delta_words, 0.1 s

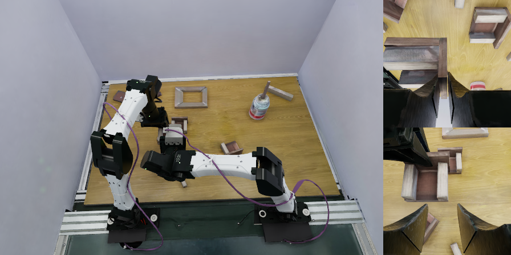R -90 776 414, -4 34 94, 100 6 2, 41. L -127 796 505, 10 99 -1, 0 1 100, 9. Camera 970, -2 85 53, 100 2 0

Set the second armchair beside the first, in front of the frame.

R right 7 down 9 near 2 tipaway 2 cw 1 tipright 4 close 1 L right 1 down 6 away 4 ccw 1 close 5
